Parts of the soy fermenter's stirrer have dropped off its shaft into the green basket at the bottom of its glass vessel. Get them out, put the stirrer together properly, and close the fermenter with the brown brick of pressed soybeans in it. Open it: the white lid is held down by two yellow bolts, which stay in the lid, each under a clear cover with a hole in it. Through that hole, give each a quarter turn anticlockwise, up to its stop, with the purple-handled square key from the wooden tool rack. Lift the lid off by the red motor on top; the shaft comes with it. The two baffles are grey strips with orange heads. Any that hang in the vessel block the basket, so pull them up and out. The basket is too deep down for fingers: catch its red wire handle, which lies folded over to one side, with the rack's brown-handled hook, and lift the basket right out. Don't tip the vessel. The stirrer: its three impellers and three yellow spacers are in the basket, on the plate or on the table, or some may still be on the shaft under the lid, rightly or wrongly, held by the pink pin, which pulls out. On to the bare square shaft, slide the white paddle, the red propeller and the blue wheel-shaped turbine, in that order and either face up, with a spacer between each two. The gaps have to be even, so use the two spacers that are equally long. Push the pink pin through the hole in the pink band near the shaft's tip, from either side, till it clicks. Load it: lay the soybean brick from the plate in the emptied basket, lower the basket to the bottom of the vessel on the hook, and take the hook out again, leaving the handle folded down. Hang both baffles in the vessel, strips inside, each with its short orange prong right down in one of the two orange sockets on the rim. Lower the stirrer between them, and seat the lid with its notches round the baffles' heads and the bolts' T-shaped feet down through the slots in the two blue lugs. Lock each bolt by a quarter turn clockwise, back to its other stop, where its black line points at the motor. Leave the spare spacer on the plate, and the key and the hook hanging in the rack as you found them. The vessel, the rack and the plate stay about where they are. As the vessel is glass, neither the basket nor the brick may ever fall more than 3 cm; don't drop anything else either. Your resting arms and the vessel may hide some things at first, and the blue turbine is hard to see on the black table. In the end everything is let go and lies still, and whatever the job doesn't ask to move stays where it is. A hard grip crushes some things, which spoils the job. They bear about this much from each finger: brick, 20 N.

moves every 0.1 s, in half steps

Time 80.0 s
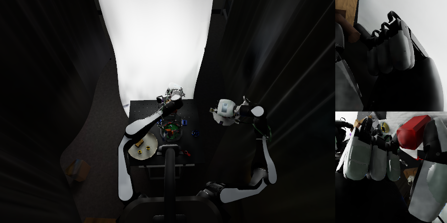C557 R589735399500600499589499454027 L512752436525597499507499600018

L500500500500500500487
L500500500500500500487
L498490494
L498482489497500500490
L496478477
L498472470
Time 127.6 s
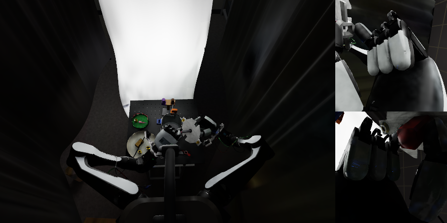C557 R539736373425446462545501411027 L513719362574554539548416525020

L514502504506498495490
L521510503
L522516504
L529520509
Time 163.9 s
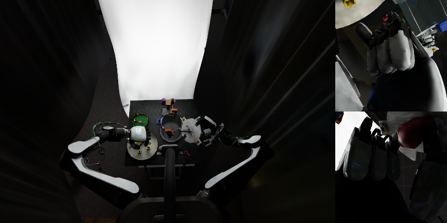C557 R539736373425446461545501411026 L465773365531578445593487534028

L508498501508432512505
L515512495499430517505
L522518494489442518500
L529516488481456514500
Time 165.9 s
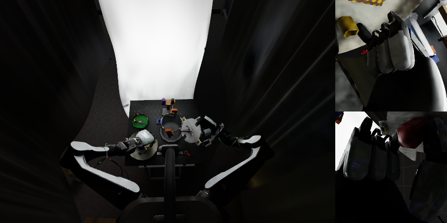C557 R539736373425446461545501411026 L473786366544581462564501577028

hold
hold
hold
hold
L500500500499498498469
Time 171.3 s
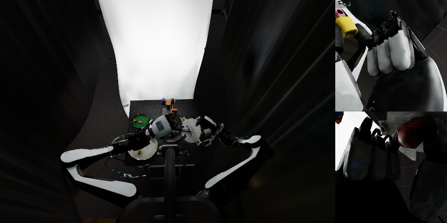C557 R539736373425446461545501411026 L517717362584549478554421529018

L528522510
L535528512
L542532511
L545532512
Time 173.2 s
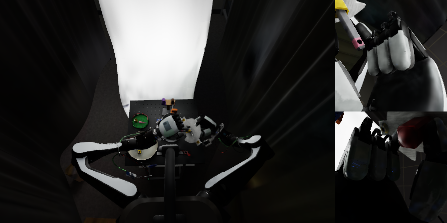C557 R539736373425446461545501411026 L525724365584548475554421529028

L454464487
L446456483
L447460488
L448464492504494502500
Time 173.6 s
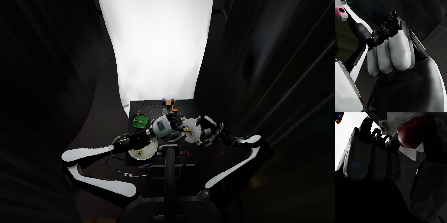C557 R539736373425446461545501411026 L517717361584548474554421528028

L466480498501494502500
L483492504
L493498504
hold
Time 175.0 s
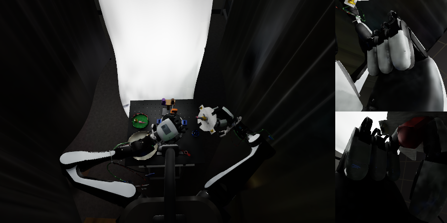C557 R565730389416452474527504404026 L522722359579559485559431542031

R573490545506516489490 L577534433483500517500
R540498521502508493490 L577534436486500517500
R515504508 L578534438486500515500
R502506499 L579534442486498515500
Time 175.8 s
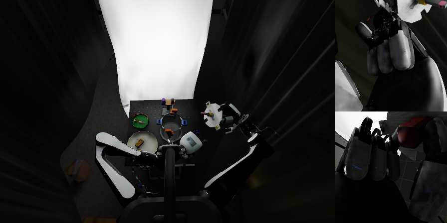C557 R572729393413455478522505403026 L542740347561577484567461563031

L566558472484490522500
L563566475484488524500
L561570479484486524500
L545580490483486526500
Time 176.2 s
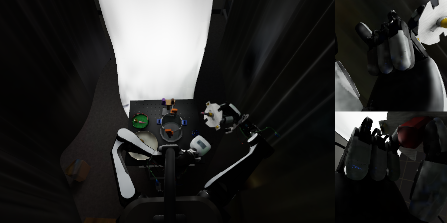C557 R572729393413456478522504403026 L550753345549585481564480574031

L530588501482486529500
L486584523486486523500
L448574547490488516500
L413564565495490512500
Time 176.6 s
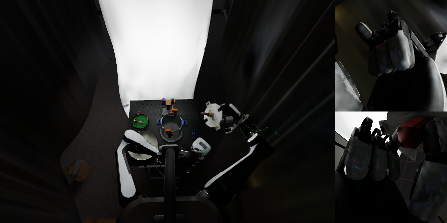C557 R572729393413456478522504403026 L548768348538589475562496579031

L394554576498490510500
L399542569499490508500
L412534560498492507500
L446520536498494504500
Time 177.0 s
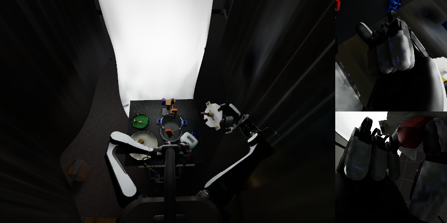C557 R572729393413456478522504403026 L532776360535590476558499582031

L475508517
L490502506
hold
hold
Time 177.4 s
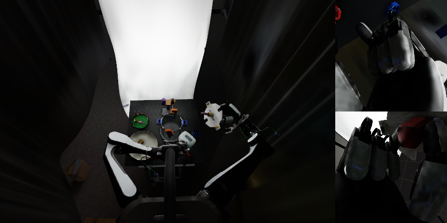C557 R572729393413456478522504403026 L530776361535590476557500582031

hold
hold
L509520498501502502492
L516536494501502502492
L516548488
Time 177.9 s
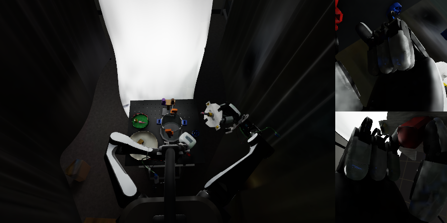C557 R572729393413456478522504403026 L531779361535591477558498582030

L512548490
L506542495
L503536497
L502522499
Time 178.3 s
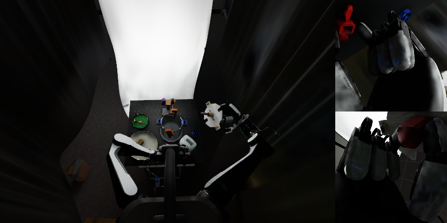C557 R572729393413456478522504403026 L532786360535591476558499582028

L502510499
L502506499
L502506499
L502506499
L502506499
L502508499
L502506499
L502506499
L500506500
L500506500
L502506499
L502508499
L502506499498500501474
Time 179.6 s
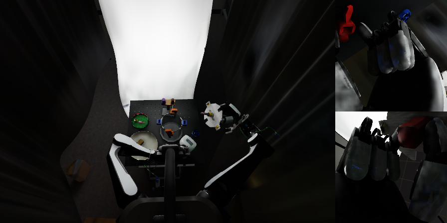C557 R572729393413456478522504403026 L532787360534591477558499582024

L502504499498500501474
L501502502500500500485
L500502503500500500485
L500504500500500500485
L498504501
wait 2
L501478502
L501454502
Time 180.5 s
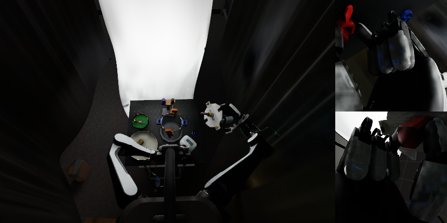C557 R572729393413456478522504403026 L532786359534591475558501582020

L509434486503502495490
L520420477511506488490
L528428450516510481490
L535438427522514476490
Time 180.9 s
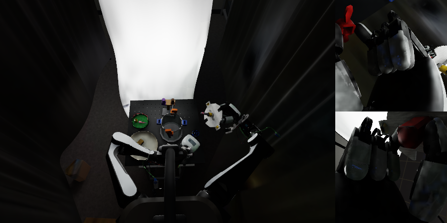C557 R572729393413456478522504403026 L537772355542589483560486579020

L522438428522518473490
L506444437519518473490
L482436470520518475490
L459436504520512480490
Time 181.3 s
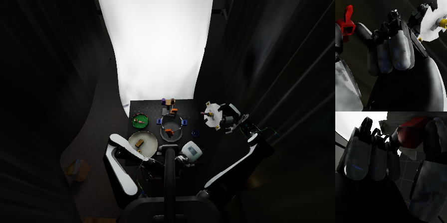C557 R572729393413456478522504403026 L541758344558580488566462565020

L440434531521508482490
L433432542523508480490
R481506487500494500490 L427432550524508482490
R461514476500490500490 L425432551525506483490
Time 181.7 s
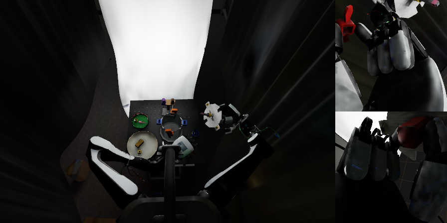C557 R570731392413457477524504403026 L533743348572569491563441551020

R435522458501482502490 L419430557528504484490
R419526449500478503490 L419424559528504481490
R409526444498474504490 L417422564530504479490
R405528442498474504490 L419418568530502477490
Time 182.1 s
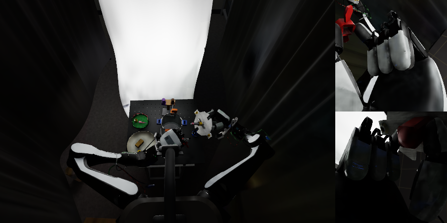C557 R556736382417458464538504408026 L523728353583555491555424534020

R413516448498478504490 L427430563525498481490
R421504455498484504490 L441440551524498485490
R439486466501490504490 L465464530515498493490
R452470475 L483484517507496496490
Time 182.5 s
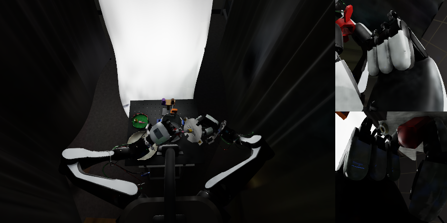C557 R541738374421456456547504412026 L514719361587549497548416524020

R475474487 L497494505
R492484494 L500494500
R500494497 L500496500
L500496500
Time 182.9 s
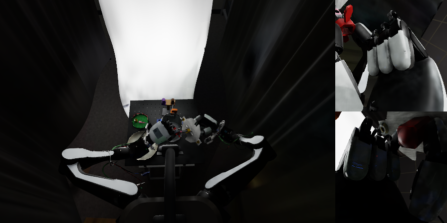C557 R540736373422456456547505412026 L514719361587549498548416524020

hold
hold
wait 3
L504502502501502502490
L507506502
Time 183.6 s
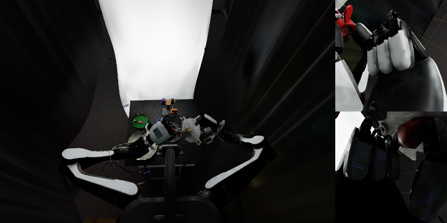C557 R539736373422456456547505412026 L514718361587549497548415523020

L510508505500502503490
L510510505500504503490
L514510507
L515512508
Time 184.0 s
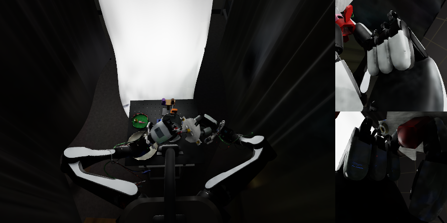C557 R540736373422456456547505412026 L516720362587550496549416522020

L525518510
L533522514
L540526516
L543528516
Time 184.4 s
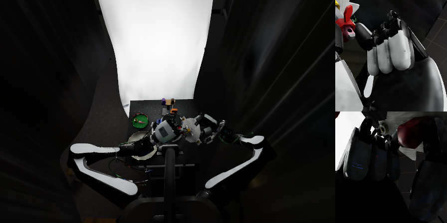C557 R540736373422456456547505412026 L521724365587550497550416521020

L529518509
L515510503
L507502499
hold
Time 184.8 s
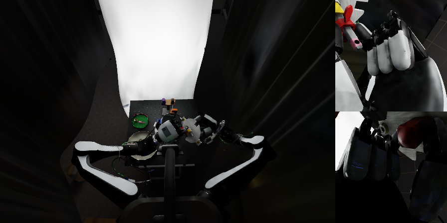C557 R539735373422456455547505412026 L524725366587550496550416522020

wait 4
L500500500500500500522
L500500500500500500522
L500500500500500500515
L500500500500500500509
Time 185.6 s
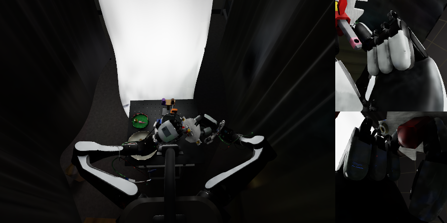C557 R539736373422456456547505412026 L524725366587550496550416522028

L500500500500500500507
L500502500500500500505
L500500500500500500505
hold
L485490492
L471480485
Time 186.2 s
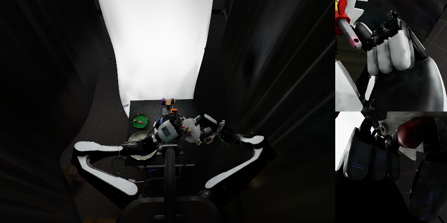C557 R539736373422456456547505412026 L523725366587550495550416522030

L453470480
L443464478
L443466480
L446470486503494503500
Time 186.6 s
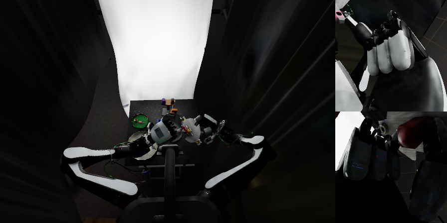C557 R539736373422456456547505412026 L515719361587549494549416522030

L465482493
L482492500
L493498504
hold
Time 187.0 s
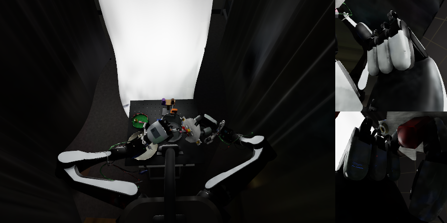C557 R539736373422456456547505412026 L511717361586551497550416522030

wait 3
L476504512495492504500
L453508528491484508500
L420522551488470516500
L400534565484460522500
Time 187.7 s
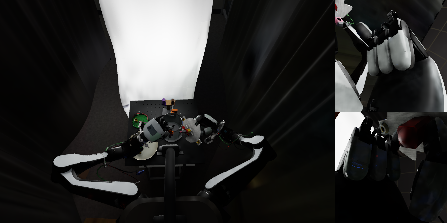C557 R539736373422456456547505412026 L503720366584555503551421535030

L397556573481456524500
L404572575480456525500
L413584573480458525500
L420586569478460524500
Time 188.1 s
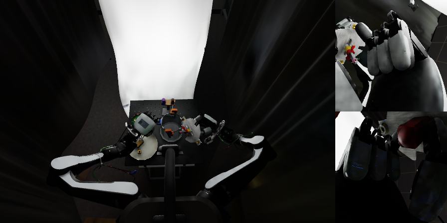C557 R539736373422456456547505412026 L485731380572567518548434557030

L426586567477462522500
L431586567477464522500
L433586569477464520500
L437586571479464518500
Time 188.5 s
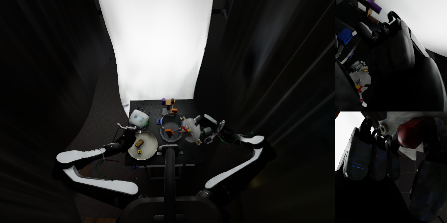C557 R539736373422456456547505412026 L468748393553581524537452580030

L440586571479464518500
L444586573479464518500
L449582573480466517500
L454580572482466516500
